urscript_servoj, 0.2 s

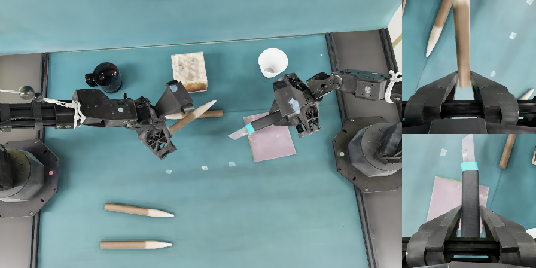R joints -36 -21 58 41 36 -85, 98 -208 103, -8 53 -85, 95 30 10, 26. L joints 11 6 26 -1 42 -14, 78 80 88, 5 -25 -97, -90 -43 7, 16. Camera -184 -9 965, 28 -1 -96, -7 -100 -1
servoj([-0.6309, -0.3608, 1.0049, 0.7077, 0.6252, -1.4868]) # right
rq_move(154) # right
servoj([0.1993, 0.1063, 0.4618, -0.0103, 0.7406, -0.2504]) # left
rq_move(193) # left

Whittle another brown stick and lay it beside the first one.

servoj([-0.7210, -0.2807, 1.0542, 0.8679, 0.6716, -1.7404]) # right
rq_move(255) # right
servoj([0.2496, 0.2211, 0.3436, -0.0105, 0.8716, -0.0704]) # left
rq_move(253) # left
